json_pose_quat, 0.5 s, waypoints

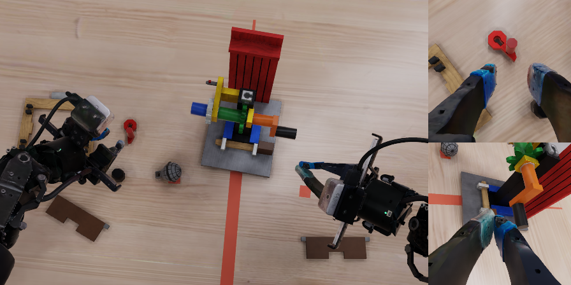R 290 -97 130, 45 81 -38, 84 -24 49, 0. L 335 198 53, 56 -41 -72, -60 -80 -1, 27. Camera 45 9 909, 33 3 -94, 9 -100 0
{"right": {"position": [0.290, -0.097, 0.130], "rotation": [0.139, -0.572, -0.602, -0.540], "gripper": 0.000}, "left": {"position": [0.335, 0.198, 0.053], "rotation": [0.115, 0.879, -0.292, 0.359], "gripper": 0.027}}

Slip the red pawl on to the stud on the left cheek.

{"right": {"position": [0.290, -0.098, 0.130], "rotation": [0.138, -0.573, -0.602, -0.539]}, "left": {"position": [0.358, 0.181, 0.029], "rotation": [0.116, 0.877, -0.298, 0.358], "gripper": 0.025}}
